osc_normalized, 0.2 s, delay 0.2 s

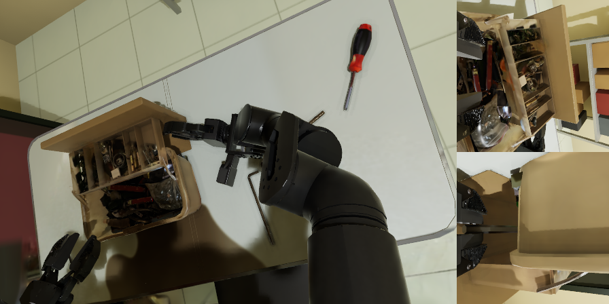R 498 117 59, 37 93 1, 9 -5 99, 13. L 271 324 195, 78 -24 -57, -29 -96 0, 44. Camera 230 -273 727, 22 34 -92, -23 -89 -38

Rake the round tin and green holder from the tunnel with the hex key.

[-0.003, 0.084, -0.005, -0.001, 0.000, 0.001, 1.00, 0.000, 0.000, 0.000, 0.000, 0.000, 0.000, -0.11]
